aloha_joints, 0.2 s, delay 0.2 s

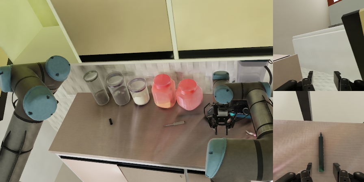R joints 92 -57 75 -82 -90 0, 572 -225 68, -43 -2 -90, -5 100 0, 46. L joints 52 -100 60 -20 -49 -36, 358 492 559, 11 75 -65, 18 63 75, 45. Camera -128 -186 1160, 64 31 -71, 21 -95 -23
[0.909, -1.741, 1.046, -0.352, -0.856, -0.632, 0.52, 1.614, -0.994, 1.303, -1.430, -1.576, -0.005, 0.52]

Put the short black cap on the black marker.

[0.965, -1.535, 1.347, -0.628, -0.891, -0.584, 0.52, 1.614, -0.994, 1.303, -1.430, -1.576, -0.005, 0.52]
